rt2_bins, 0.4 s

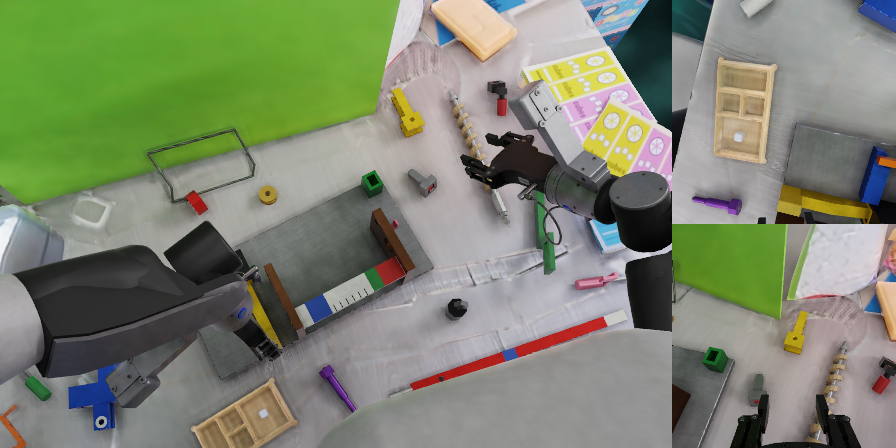R 421 -264 135, 72 29 -63, 37 -93 0, 44. L 274 119 95, -13 -11 -99, 92 35 -16, 37. Camera 117 64 928, 32 -11 -94, -32 -95 0

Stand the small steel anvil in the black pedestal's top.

0 115 142 96 125 135 135 103 127 135 130 119 144 152 119
